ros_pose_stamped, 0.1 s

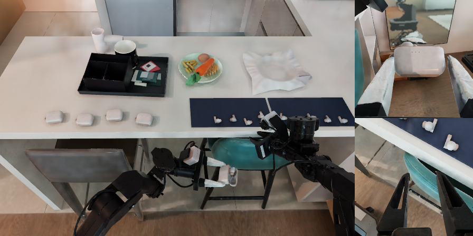R 468 -246 72, 69 44 -57, 58 -81 7, 33. L 341 -129 52, -16 -98 9, -99 17 2, 59. Camera 1 2 749, 62 1 -79, 4 -100 1
right_pose: {position: {x: 0.4680, y: -0.2461, z: 0.0718}, orientation: {x: -0.839, y: -0.283, z: -0.451, w: 0.112}}
right_gripper: {position: 0.0331}
left_pose: {position: {x: 0.3408, y: -0.1291, z: 0.0517}, orientation: {x: 0.441, y: -0.512, z: 0.472, w: 0.566}}
left_gripper: {position: 0.0595}

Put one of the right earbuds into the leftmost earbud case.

right_pose: {position: {x: 0.4927, y: -0.2529, z: 0.0616}, orientation: {x: -0.845, y: -0.213, z: -0.482, w: 0.092}}
right_gripper: {position: 0.0343}
left_pose: {position: {x: 0.3408, y: -0.1291, z: 0.0515}, orientation: {x: 0.442, y: -0.512, z: 0.472, w: 0.566}}
left_gripper: {position: 0.0190}
